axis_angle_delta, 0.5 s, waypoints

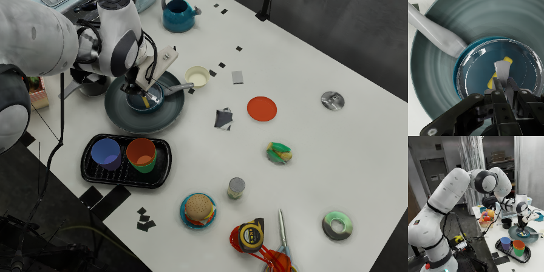R 683 -31 67, 2 -3 -100, -98 22 -3, 12. Camera 192 -431 929, 43 17 -88, 39 -92 1

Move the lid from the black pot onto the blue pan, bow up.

position: 0.4 -0.2 -0.5; rotation: -0.58 -0.81 -0.04 1.2; gripper: 0.0
